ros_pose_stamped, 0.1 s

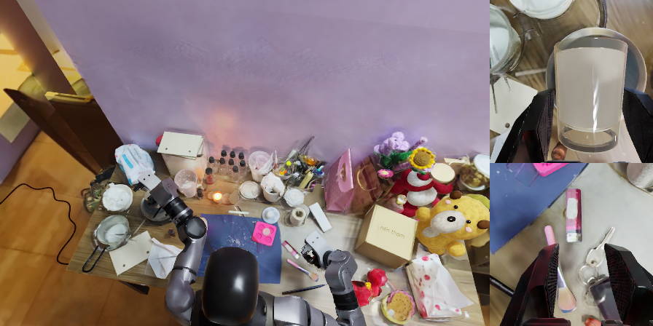R 209 -229 99, 40 41 -82, 71 -71 -1, 33. L 362 315 140, 20 48 -85, 84 -54 -10, 48. Camera -81 -23 1080, 54 2 -84, 6 -100 1
right_pose: {position: {x: 0.2090, y: -0.2295, z: 0.0987}, orientation: {x: -0.882, y: -0.365, z: -0.274, w: 0.117}}
right_gripper: {position: 0.0334}
left_pose: {position: {x: 0.3618, y: 0.3148, z: 0.1403}, orientation: {x: -0.852, y: -0.449, z: -0.209, w: 0.172}}
left_gripper: {position: 0.0475}

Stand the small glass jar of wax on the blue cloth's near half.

right_pose: {position: {x: 0.2091, y: -0.2294, z: 0.0987}, orientation: {x: -0.882, y: -0.365, z: -0.275, w: 0.117}}
right_gripper: {position: 0.0336}
left_pose: {position: {x: 0.3619, y: 0.3158, z: 0.1417}, orientation: {x: -0.849, y: -0.453, z: -0.210, w: 0.174}}
left_gripper: {position: 0.0202}
